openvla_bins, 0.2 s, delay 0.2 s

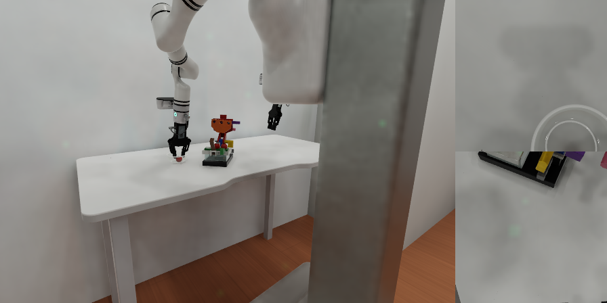R 197 -111 1046, -21 96 17, -25 -22 94, 33. L -196 11 945, -13 91 39, 80 -14 58, 30. Camera 273, 0 -97 -24

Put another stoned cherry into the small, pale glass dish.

128 128 128 128 128 128 139 130 115 122 128 128 128 124
